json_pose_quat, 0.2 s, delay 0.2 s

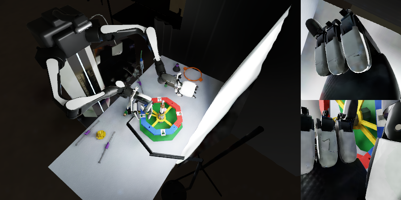R 465 14 129, 35 -35 -87, -70 -71 1, 42, tips 39 102 69, 40 35 75, 23 74 8, 39 72 -5, 53 72 -17. L 561 345 103, 22 -3 -98, 90 40 19, 50, tips 29 -110 74, 30 -35 77, 20 -74 9, 32 -73 -5, 47 -73 -20. Camera 792 -290 1024, -36 40 -84, 74 67 0
{"right": {"position": [0.465, 0.014, 0.129], "rotation": [0.102, 0.895, -0.365, 0.234], "gripper": 0.042, "thumb": [0.039, 0.102, 0.069], "index": [0.040, 0.035, 0.075], "middle": [0.023, 0.074, 0.008], "ring": [0.039, 0.072, -0.005], "little": [0.053, 0.072, -0.017]}, "left": {"position": [0.561, 0.345, 0.103], "rotation": [0.100, 0.544, 0.832, 0.047], "gripper": 0.050, "thumb": [0.029, -0.110, 0.074], "index": [0.030, -0.035, 0.077], "middle": [0.020, -0.074, 0.009], "ring": [0.032, -0.073, -0.005], "little": [0.047, -0.073, -0.020]}}

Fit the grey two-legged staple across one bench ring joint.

{"right": {"gripper": 0.048, "thumb": [0.039, 0.101, 0.069], "index": [0.040, 0.035, 0.074]}, "left": {"position": [0.545, 0.395, 0.092], "rotation": [0.034, 0.603, 0.789, 0.109], "gripper": 0.059, "thumb": [0.028, -0.111, 0.074]}}
